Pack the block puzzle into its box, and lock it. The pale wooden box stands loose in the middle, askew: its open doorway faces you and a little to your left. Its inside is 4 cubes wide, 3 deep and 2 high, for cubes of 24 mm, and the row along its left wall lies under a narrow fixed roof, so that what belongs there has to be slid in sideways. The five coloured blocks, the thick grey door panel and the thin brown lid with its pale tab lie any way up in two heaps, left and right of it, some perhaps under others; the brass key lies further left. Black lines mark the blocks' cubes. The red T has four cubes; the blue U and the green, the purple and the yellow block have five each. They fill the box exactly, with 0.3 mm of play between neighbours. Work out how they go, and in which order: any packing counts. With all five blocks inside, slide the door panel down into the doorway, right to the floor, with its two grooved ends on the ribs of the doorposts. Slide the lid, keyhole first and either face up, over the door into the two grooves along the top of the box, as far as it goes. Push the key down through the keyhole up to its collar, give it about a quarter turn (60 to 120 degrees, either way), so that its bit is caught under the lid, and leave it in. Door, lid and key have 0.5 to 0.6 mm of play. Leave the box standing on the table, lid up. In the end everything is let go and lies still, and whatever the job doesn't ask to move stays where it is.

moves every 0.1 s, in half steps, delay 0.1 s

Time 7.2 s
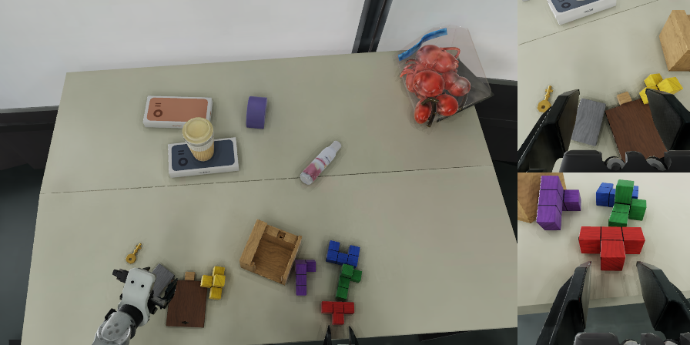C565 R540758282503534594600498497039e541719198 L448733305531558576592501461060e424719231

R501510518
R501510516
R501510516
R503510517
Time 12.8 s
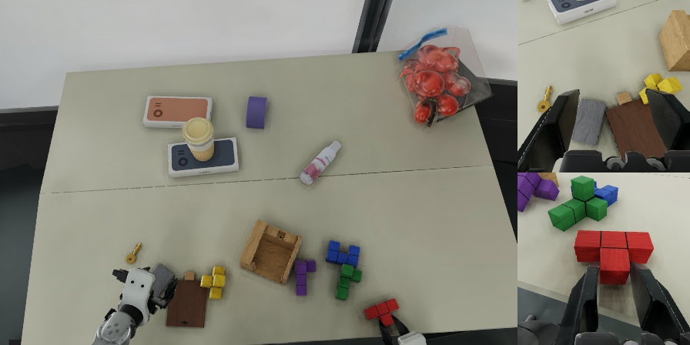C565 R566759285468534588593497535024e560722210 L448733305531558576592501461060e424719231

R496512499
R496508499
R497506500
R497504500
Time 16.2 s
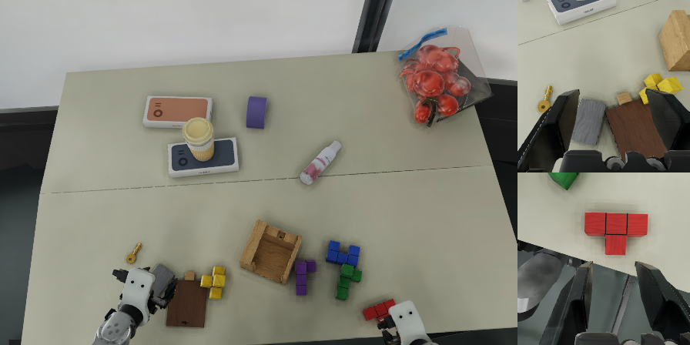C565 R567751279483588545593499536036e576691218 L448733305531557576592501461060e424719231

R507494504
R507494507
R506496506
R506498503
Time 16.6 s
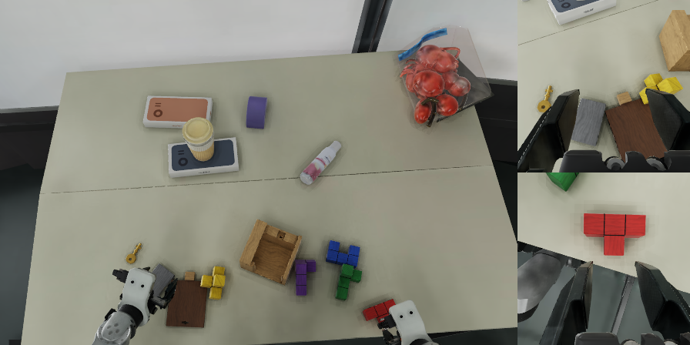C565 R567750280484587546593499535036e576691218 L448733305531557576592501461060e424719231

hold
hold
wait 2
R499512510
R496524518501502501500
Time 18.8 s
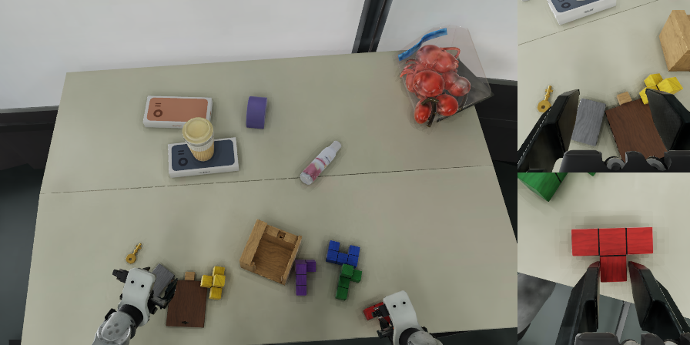C565 R566759286484587547594499533023e579694226 L448733305531557576592501461060e424719231

R499504496
R500502494
R500502494
R499502496
hold
R500502497
R501502496
R500476497
R499448499
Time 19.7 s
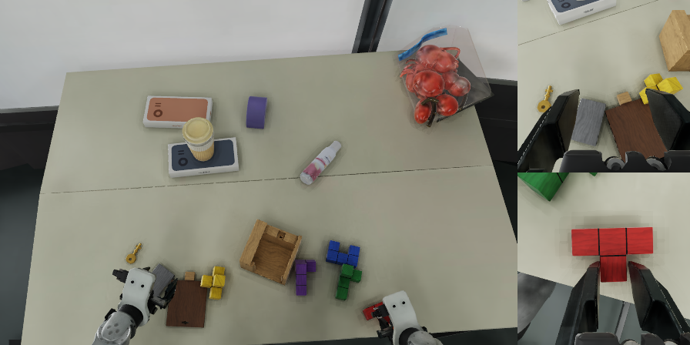C565 R566759284484588545594499535023e579694225 L448733305531557576592501461060e424719231

R480424520514494506490
R459406549531484514490
R446420556538478519490
R440434556539474520490
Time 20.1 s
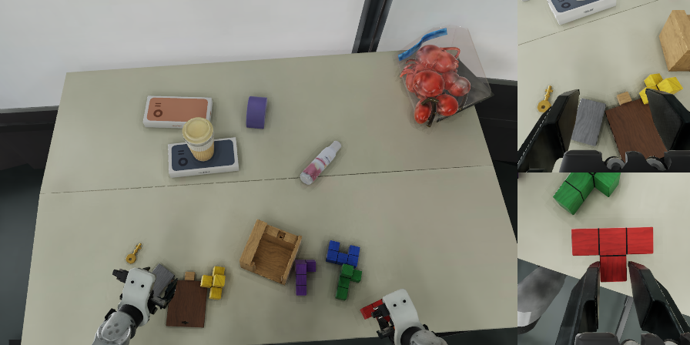C565 R559746288472581552590503543023e578693224 L448733305531557576592501461060e424719231

R437444559541474521490
R439452555539474520490
R439460552538474521490
R442462552539474520490
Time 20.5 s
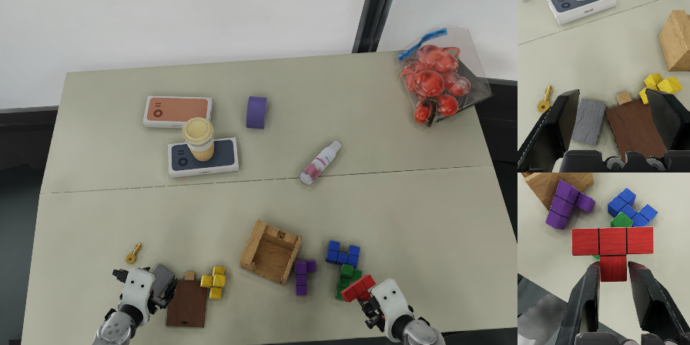C565 R550739296456566561582503557023e579695226 L448733305531557576592501461060e424719231

R438466551535472519490
R433470549530472516490
R450480535521480510490
R450492529507482501490
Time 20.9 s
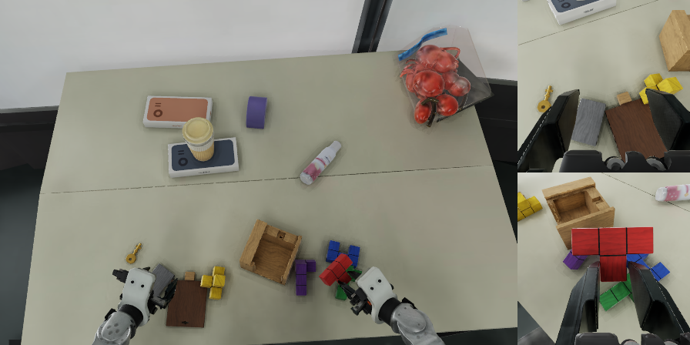C565 R538734305439550561571499571023e580698235 L448733305531557576592501461060e424719231

R442496532499480490490
R440494534496480487490
R439512524485480484490
R435516525479480479490
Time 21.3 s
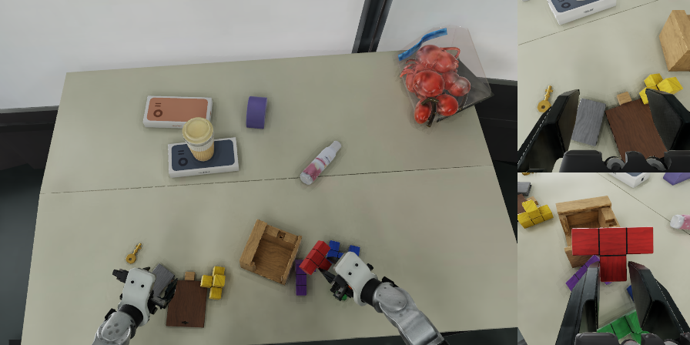C565 R526732311435556551559495581023e579700248 L448733305531557576592501461060e424719231

R452516520483484480490
R459526518480486477490
R452524525482484476490
R453508529489484480490
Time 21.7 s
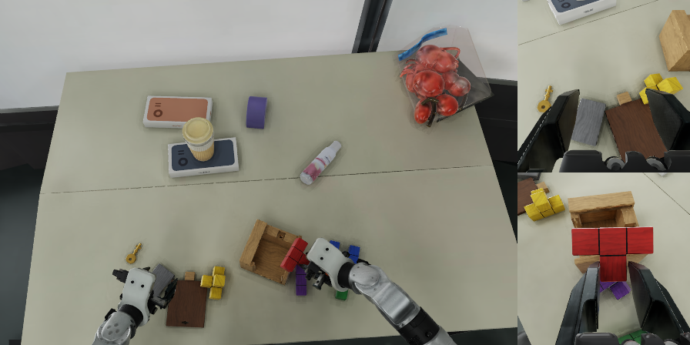C565 R516734313436567538549497587023e574703261 L448733305531557576592501461060e424719231

R466516525490488479490
R467514527492488480490
R462506529494488483490
R473506527496492484490
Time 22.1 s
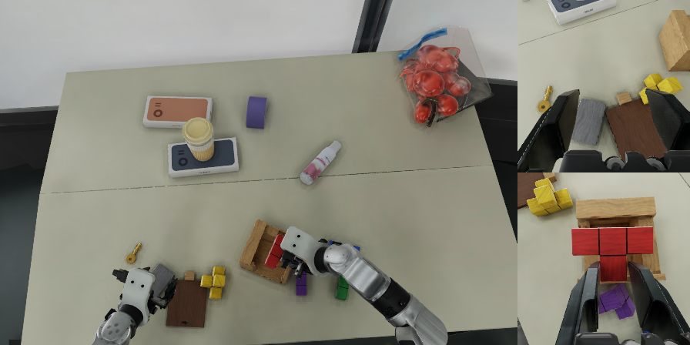C565 R510739316442578525540500591023e566703273 L448733305531557576592501461060e424719231

R483508523497494486490
R490506518501496487490
R493504516503498489490
R490500516503498489490
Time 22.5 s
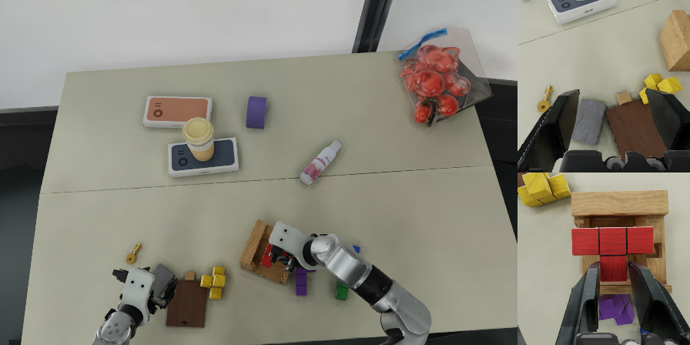C565 R508744317450585519538502592023e560702278 L448733305531557576592501461060e424719231

R489496517504498490490
R489496517504498490490
R489496517504498493490
R489490517506496497490
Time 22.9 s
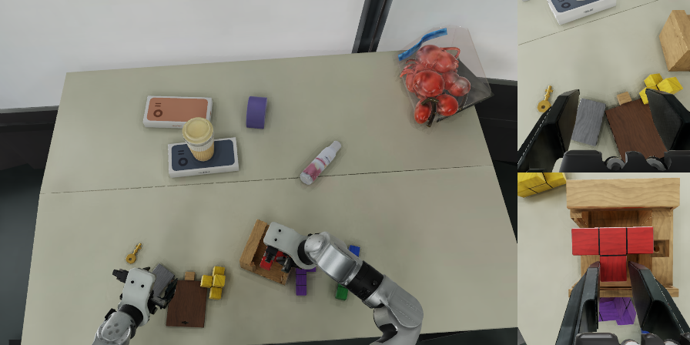C565 R508747317456588516538502592023e558702280 L448733305531557576592501461060e424719231

R491484517507498499490
R490478516510498501490
R489478517510498501490
R487476515510496504490
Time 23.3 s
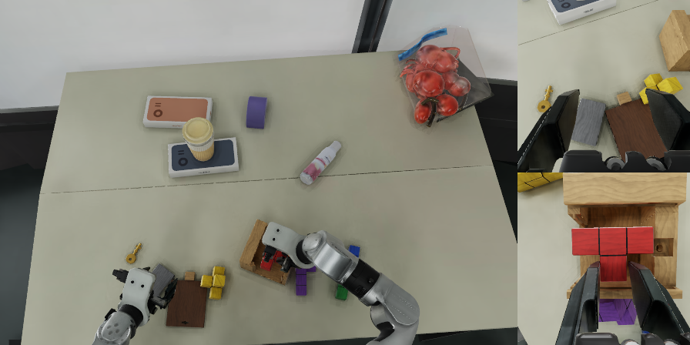C565 R508747317457589515538503592023e557701281 L448733305531557576592501461060e424719231

R487478515510498504490
R489482511508498503490
R494488508
R494492503
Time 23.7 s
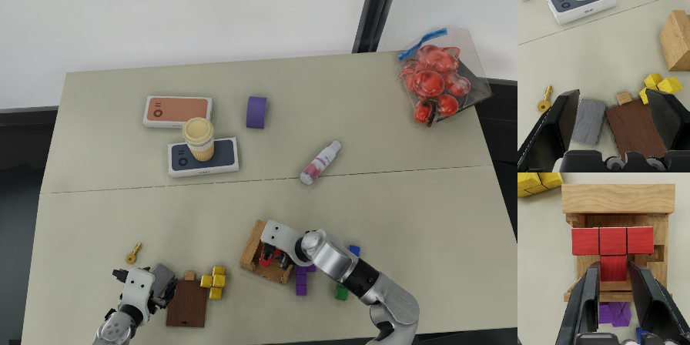C565 R507745319456588518537499593023e557701281 L448733305531557576592501461060e424719231

R497496500
hold
hold
hold
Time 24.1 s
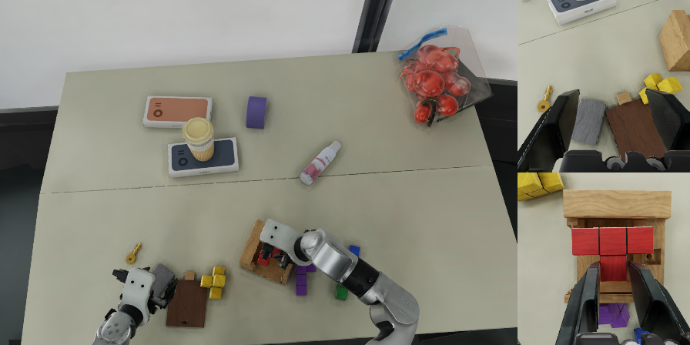C565 R507744319455587519537499593023e556701281 L448733305531557576592501461060e424719231

hold
R496498501499502499490
R493496501497506500490
R494498500497506500490
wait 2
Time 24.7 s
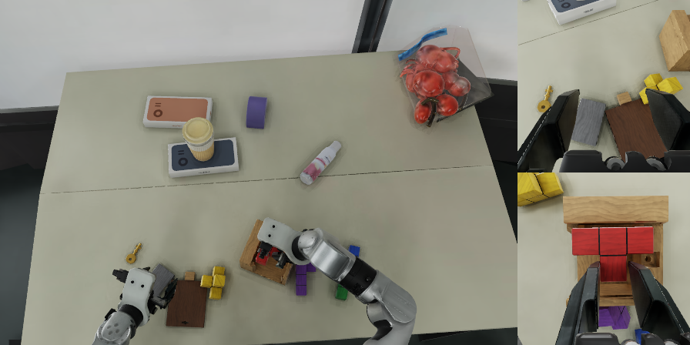C565 R506744319456588520539499592023e555701282 L448733305531557576592501461060e424719231

hold
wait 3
R501508499
R501514499
R500514500
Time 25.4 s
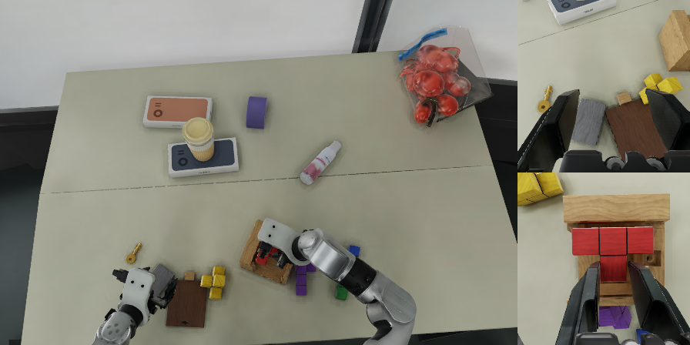C565 R506745319456588519540500592023e555701281 L448733305531557576592501461060e424719231

R499514501
R501516501
R503514503
R503516503
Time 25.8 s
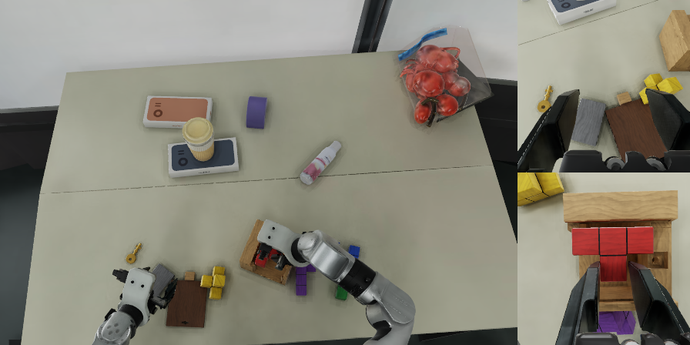C565 R505746319455587519540501592023e555703281 L448733305531557576592501461060e424719231

R501518501
R503516500
R504516501
R504518501
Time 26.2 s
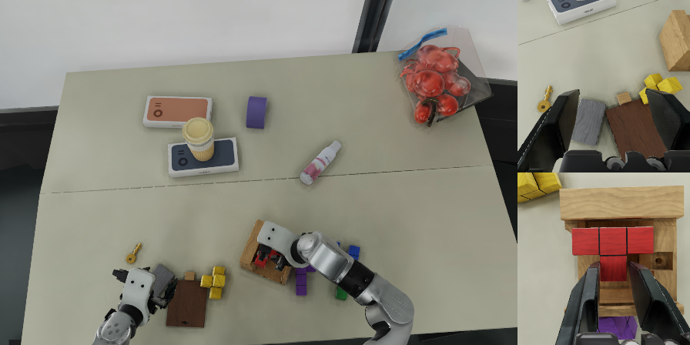C565 R505748319455587519540501592023e555704281 L448733305531557576592501461060e424719231

R503516503
R501516501
R501518501
R503516500
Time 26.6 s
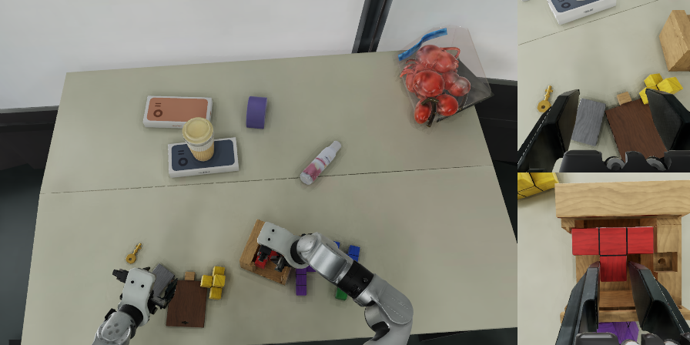C565 R505751319455587519540501592023e555705281 L448733305531557576592501461060e424719231

R504510501
R504506501
R504506501
R504506501
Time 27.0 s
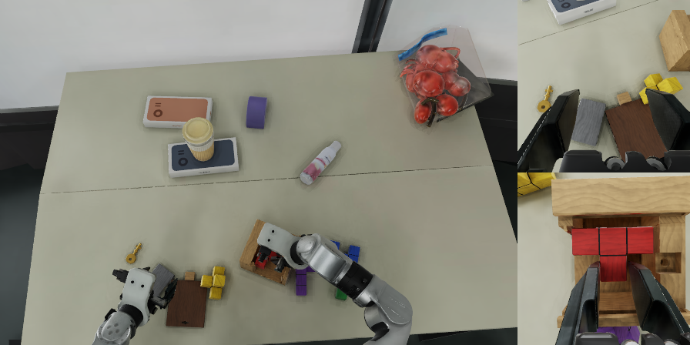C565 R505752319455587519540500592023e555705281 L448733305531557576592501461060e424719231

R503504500
R503504500
hold
hold
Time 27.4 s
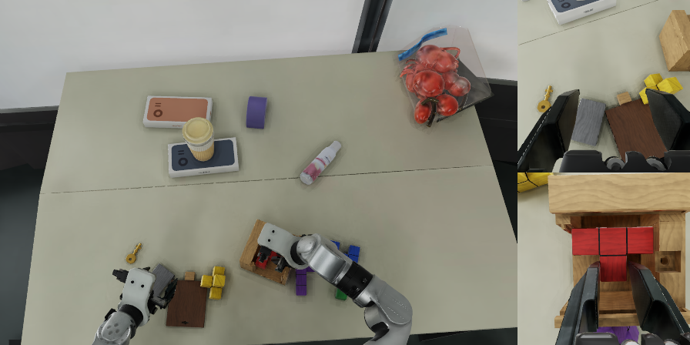C565 R506752319456588519540500592023e555705281 L448733305531557576592501461060e424719231

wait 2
R501500501
R501502504
R497502506
R491500508
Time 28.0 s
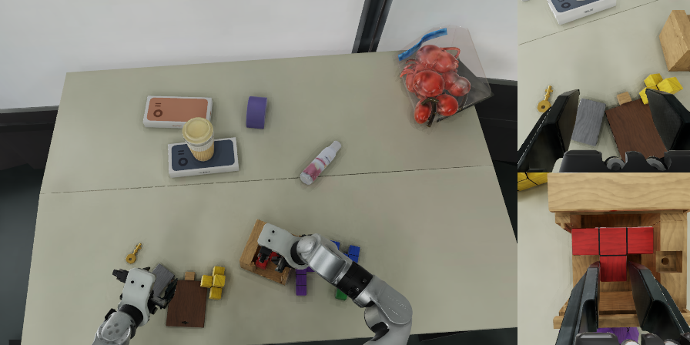C565 R506753319456588519540500592023e555706281 L448733305531557576592501461060e424719231

R489498506
R487496507
R486496508
R486496508
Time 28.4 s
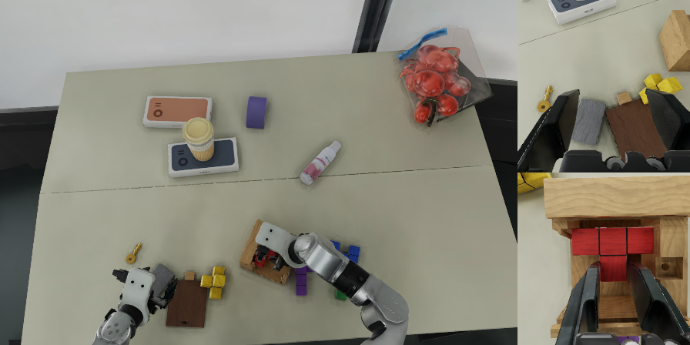C565 R504753320456588519540500592023e553706281 L448733305531557576592501461060e424719231

R487496507
R486496508
R487496507
R487496507
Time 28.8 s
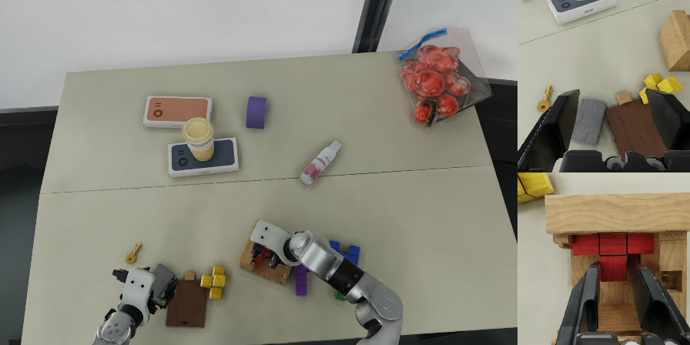C565 R501753321456588519540500592023e551706283 L448733305531557576592501461060e424719231

R486496508
R487496507
R494502506
R497508503
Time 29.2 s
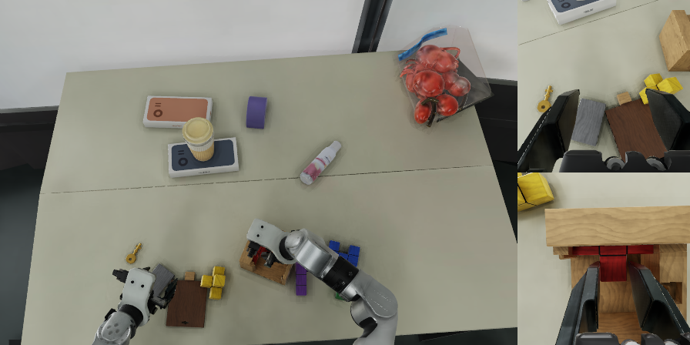C565 R500753322456588519540500592023e549706283 L448733305531557576592501461060e424719231

R497506503
R499510501
R499514501
R499512501
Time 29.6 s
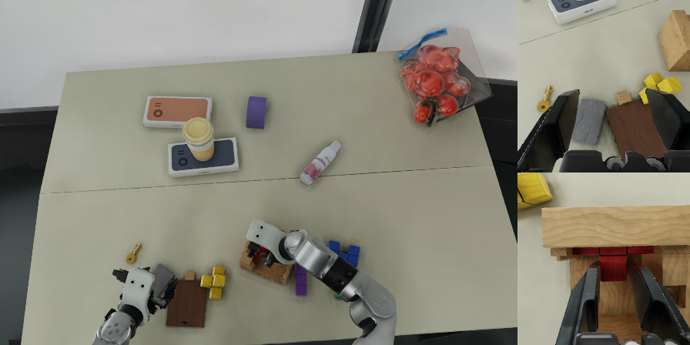C565 R500755322456588519539500592023e549707283 L448733305531557576592501461060e424719231

R499512501
R499512501
R499510501
R499504501
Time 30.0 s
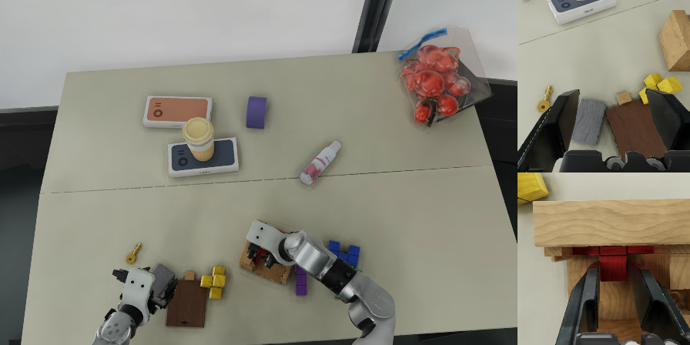C565 R500757322456588519539500592023e549708283 L448733305531557576592501461060e424719231

hold
hold
hold
R500502500500500497514
R499502499500500497507
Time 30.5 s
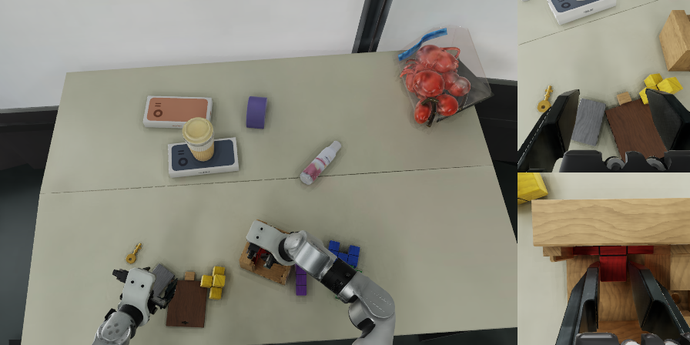C565 R500757322456588519539500592026e548708283 L448733305531557576592501461060e424719231

hold
hold
hold
hold
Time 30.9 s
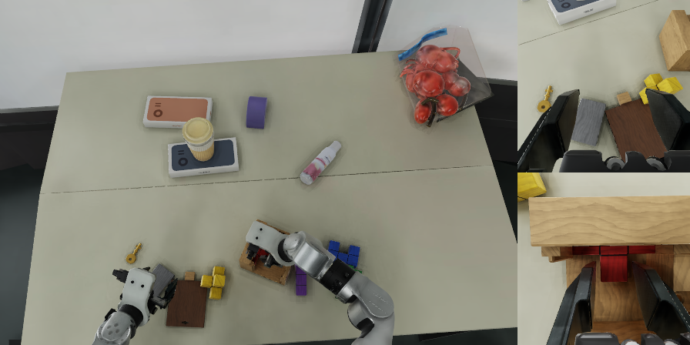C565 R500757322457588519539500592030e548707283 L448733305531557576592501461060e424719231

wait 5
R508476497
R517452494
R531430486500490500500
R541422479500480497500
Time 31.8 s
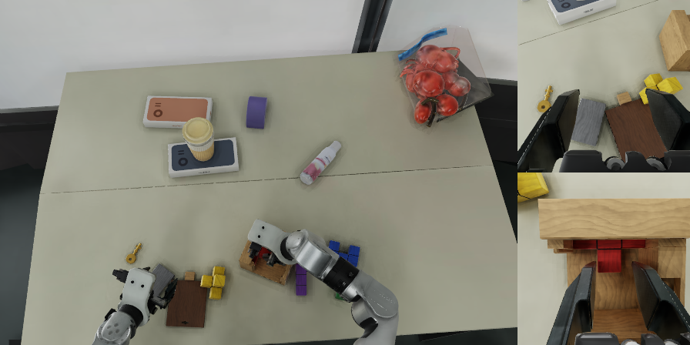C565 R503750322458588519538498592030e551704283 L448733305531557576592501461060e424719231

R544442479503468492532
R540472478503460489532
R541490485506456486519
R541494487506456486500
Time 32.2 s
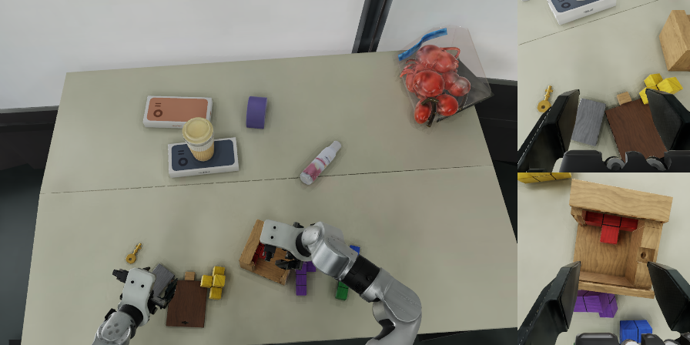C565 R510742318459590512518495598061e558696281 L448733305531557576592501461060e424719231

R541498490507456484500
R542500492507456484500
R544502493507458484500
R545502495509458486500
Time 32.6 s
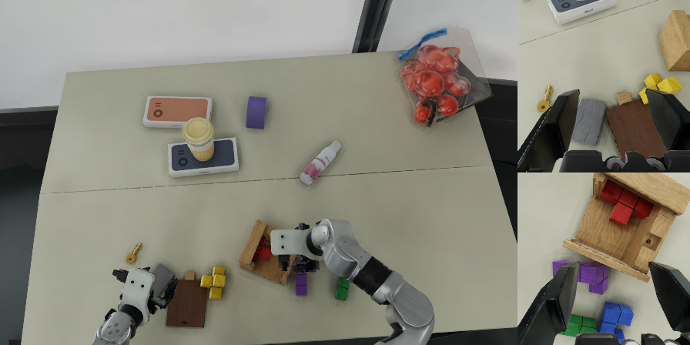C565 R517741316464593505490491599061e561692279 L448733305531557576592501461060e424719231

R547504493509458486500
R547506493509458486500
R548510492507458484500
R548512492504458484500
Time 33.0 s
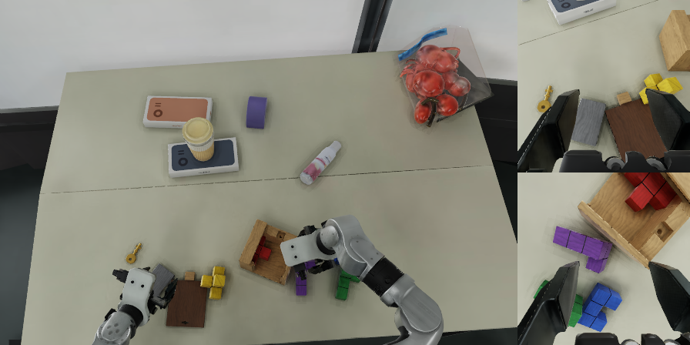C565 R524741315470595501463487592061e564691277 L448733305531557576592501461060e424719231

R551512492504458484500
R551512492506458486500
R552514490507458484500
R550516490507458484500
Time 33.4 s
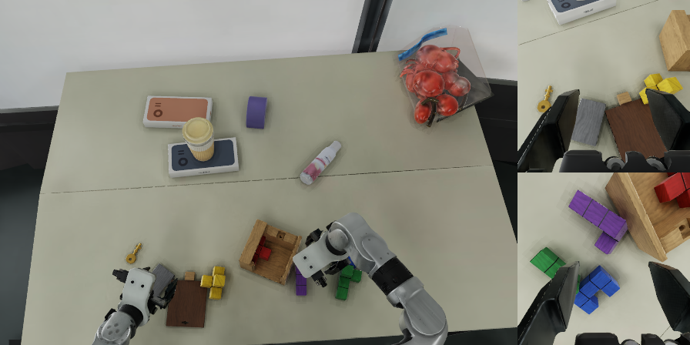C565 R531742313478597499439487578061e565692275 L448733305531557576592501461060e424719231

R551518489504460484500
R551518489504460484500
R552522490504460484500
R554524489504458484500
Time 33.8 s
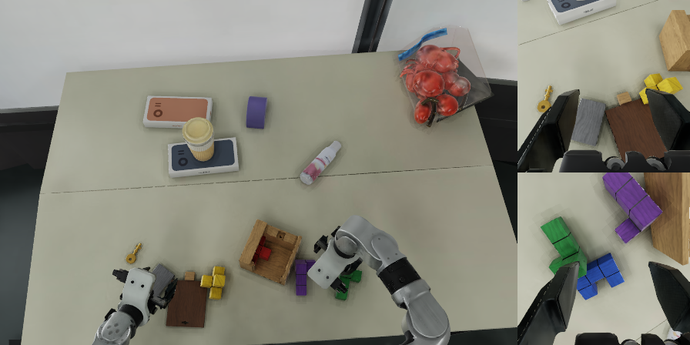C565 R539745312488599498418491556061e566692275 L448733305531557576592501461060e424719231

R550526490504462484500e504496496
R542526489504468487500e504496496
R540524489503474489500
R527516493501486493500
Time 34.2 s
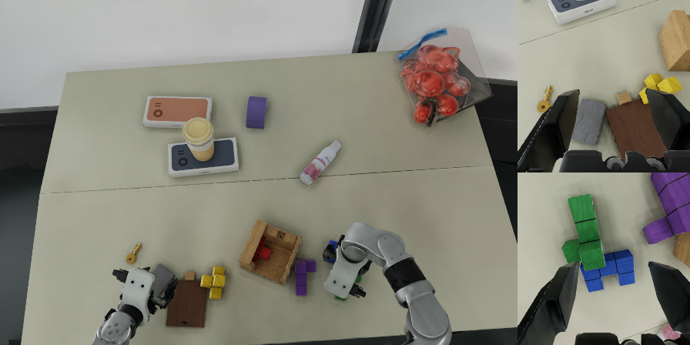C565 R544748311494600500408494539061e566692274 L448733305531557576592501461060e424719231

R525514494500490494500
R524514493500492494500
R527516493499490493500
R525516492499488493500
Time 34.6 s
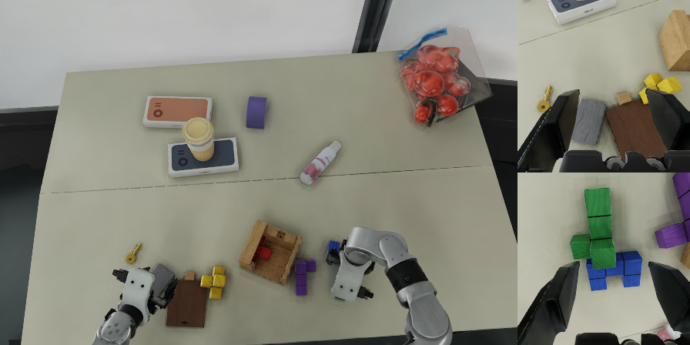C565 R547750311497600502405497530061e566692274 L448733305531557576592501461060e424719231

R525516492499488493500
R523516492500490494500
R517512494
R513508496
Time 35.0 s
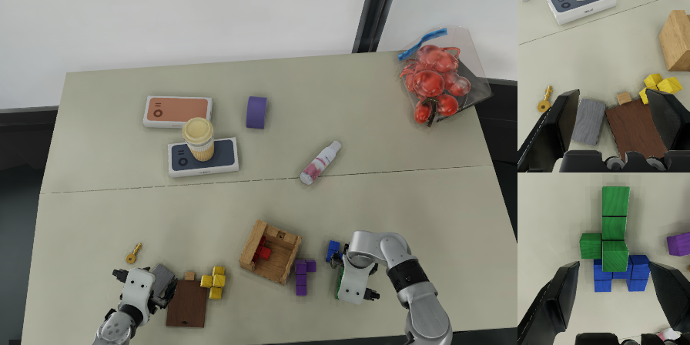C565 R549751310500600502403499523061e567692274 L448733305531557576592501461060e424719231

R510506496
R510504496
R510504496
R507502499
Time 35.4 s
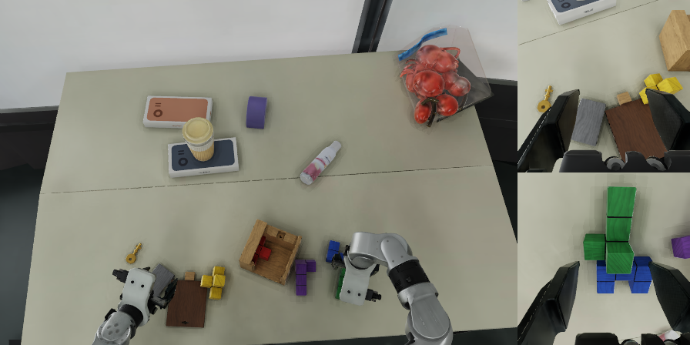C565 R550752310500600502403500523061e567693274 L448733305531557576592501461060e424719231

R504502499
hold
hold
hold
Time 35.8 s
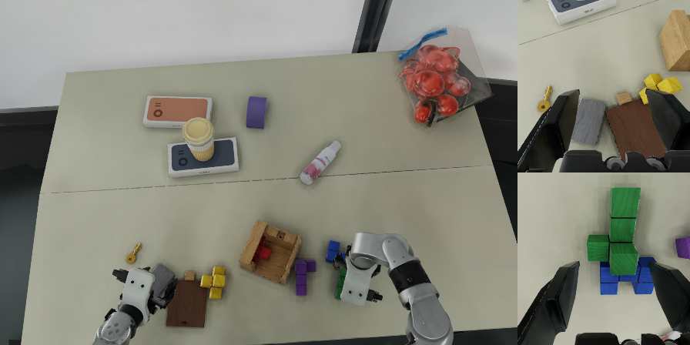C565 R550752310500600502403500524061e567693274 L448733305531557576592501461060e424719231

hold
R503516500
R503528500499498501500
R504526501
R500522503
R500520503
